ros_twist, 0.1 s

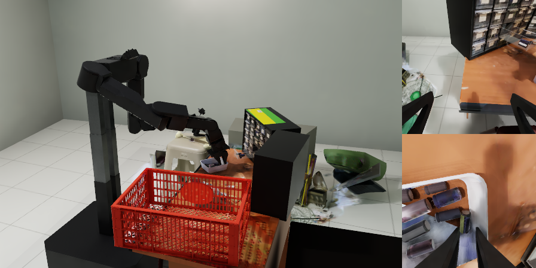R 584 0 28, 24 19 -95, 73 62 30, 20. L 439 233 103, 94 0 -34, 1 -100 2, 99. Camera 1076 -1668 822, -32 88 -34, 94 34 0

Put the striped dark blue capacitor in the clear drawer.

right_twist: {linear: {x: 0.004, y: 0.005, z: 0.005}, angular: {x: 0.00, y: 0.00, z: 0.00}}
right_gripper: {position: 0.020}
left_twist: {linear: {x: 0.000, y: 0.000, z: 0.000}, angular: {x: 0.00, y: 0.00, z: 0.00}}
left_gripper: {position: 0.099}
